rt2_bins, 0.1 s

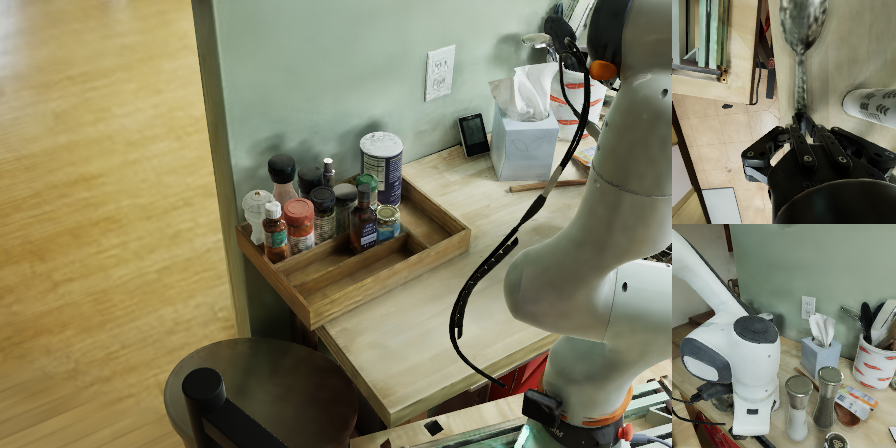R 278 -296 27, -4 17 -99, 99 14 -2, 22. Camera -539 495 984, 73 -19 -66, -26 -97 -1

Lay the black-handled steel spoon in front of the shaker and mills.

0 128 128 128 128 128 128 255
